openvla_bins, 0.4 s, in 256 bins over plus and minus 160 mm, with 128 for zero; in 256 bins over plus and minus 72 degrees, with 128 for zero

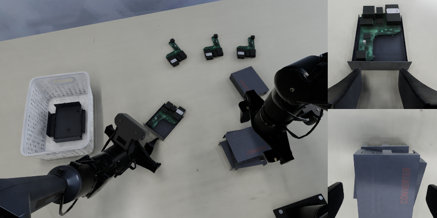R 213 66 556, 0 48 88, 29 84 -46, 92. L -43 75 638, 50 -26 82, 78 55 -30, 40. Camera 620, 0 -47 -88

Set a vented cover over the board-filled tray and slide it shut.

130 132 135 129 127 128 237 128 128 128 128 128 128 102
